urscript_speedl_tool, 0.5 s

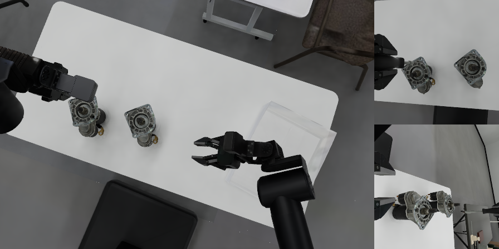R 29 870 12, -86 50 5, 16 17 97, 34. L -321 774 174, 0 100 3, -30 3 -95, 23. Camera 1156, 0 99 10, 100 0 0

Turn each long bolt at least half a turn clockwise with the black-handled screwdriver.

speedl(in_tool([0.000, 0.000, 0.000, 0.00, 0.00, 0.00]), a=5) # right
rq_move(171) # right
speedl(in_tool([-0.031, 0.004, 0.081, 0.00, -0.02, -0.70]), a=5) # left
rq_move(255) # left
